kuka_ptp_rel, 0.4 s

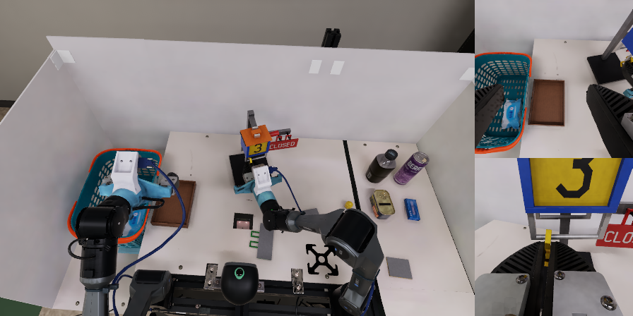R joints 51 107 -48 43 -50 -23, 395 18 138, 92 34 -20, 35 -94 0, 6. L joints 0 43 -68 -2 69 1, 217 288 328, 78 -1 -63, 0 -100 3, 97. Camera -142 44 952, 57 2 -82, 6 -100 1

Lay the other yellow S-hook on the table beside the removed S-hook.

R: PTP_REL {A1 0.13, A2 -2.54, A3 -0.10, A4 1.77, A5 1.78, A6 -2.48}
R: GRIP(0.0)
